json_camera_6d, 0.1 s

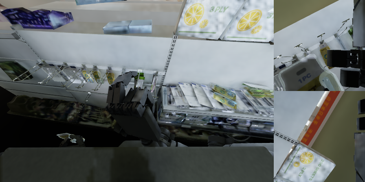R -15 -2 370, 25 -70 68, -27 62 74, 76, tips -105 -35 153, -146 -115 151, -125 -136 151, -51 -80 42, -34 -101 42. L -381 272 548, -23 -82 53, 95 -31 -7, 16, tips -108 61 138, -110 88 131, -75 92 132, -47 84 40, -28 103 41. Base. Camera 687, 0 -64 -77
{"right": {"position": [-0.015, -0.002, 0.370], "rotation": [0.930, 0.365, 0.038, -0.273, 0.619, 0.736], "gripper": 0.076, "thumb": [-0.105, -0.035, 0.153], "index": [-0.146, -0.115, 0.151], "middle": [-0.125, -0.136, 0.151], "ring": [-0.051, -0.080, 0.042], "little": [-0.034, -0.101, 0.042]}, "left": {"position": [-0.381, 0.272, 0.548], "rotation": [-0.224, -0.483, -0.847, 0.948, -0.310, -0.075], "gripper": 0.016, "thumb": [-0.108, 0.061, 0.138], "index": [-0.110, 0.088, 0.131], "middle": [-0.075, 0.092, 0.132], "ring": [-0.047, 0.084, 0.040], "little": [-0.028, 0.103, 0.041]}, "base": [0.000, 0.000, 0.000]}

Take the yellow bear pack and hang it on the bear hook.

{"right": {"position": [-0.015, -0.003, 0.370], "rotation": [0.930, 0.365, 0.039, -0.274, 0.618, 0.737], "gripper": 0.074, "thumb": [-0.105, -0.035, 0.153], "index": [-0.147, -0.115, 0.151], "middle": [-0.126, -0.136, 0.150], "ring": [-0.052, -0.080, 0.041], "little": [-0.035, -0.101, 0.042]}, "left": {"position": [-0.381, 0.272, 0.548], "rotation": [-0.224, -0.482, -0.847, 0.948, -0.310, -0.074], "gripper": 0.013, "thumb": [-0.108, 0.061, 0.138], "index": [-0.110, 0.088, 0.132], "middle": [-0.075, 0.092, 0.132], "ring": [-0.047, 0.084, 0.040], "little": [-0.028, 0.103, 0.041]}, "base": [0.001, 0.010, -0.019]}
